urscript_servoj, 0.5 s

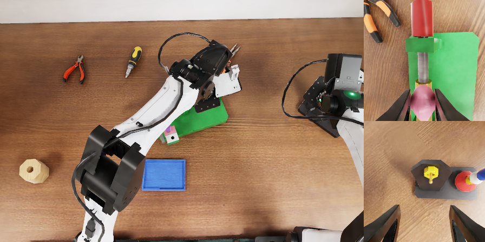R joints -7 87 65 -37 16 30, 374 -347 166, 45 -34 -82, -66 -75 -5, 49. L joints -36 122 103 -50 -3 39, 411 -37 119, 32 -18 -93, -92 -29 -27, 22. Camera 39 34 883, 36 0 -93, -2 -100 -1
servoj([-0.1237, 1.5255, 1.1406, -0.6504, 0.2820, 0.5321]) # right
rq_move(123) # right
servoj([-0.6334, 2.1301, 1.8016, -0.8642, -0.0472, 0.6815]) # left
rq_move(195) # left

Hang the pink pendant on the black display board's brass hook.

servoj([-0.1339, 1.5567, 1.1457, -0.6459, 0.3055, 0.5233]) # right
rq_move(121) # right
rq_move(233) # left
